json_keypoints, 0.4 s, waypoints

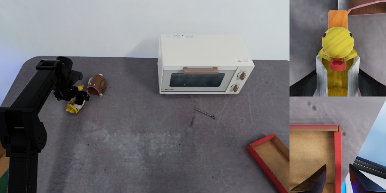R 128 -554 51, 0 -1 -100, -93 -37 0, 31. L 531 285 28, 16 -6 -99, -35 -94 0, 50. Camera 3 -5 739, 62 -1 -79, -1 -100 1
{"right": {"points": [127.4, -552.7, 171.4, 151.3, -544.3, 51.4, 104.1, -563.0, 51.4]}, "left": {"points": [511.3, 292.3, 146.5, 518.5, 252.7, 28.2, 543.0, 318.0, 28.4]}}

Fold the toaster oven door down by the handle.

{"right": {"points": [156.6, -516.6, 201.7, 185.9, -509.2, 81.8, 132.7, -537.2, 82.1]}, "left": {"points": [511.3, 292.3, 146.6, 526.0, 272.5, 28.3, 535.6, 298.1, 28.4]}}
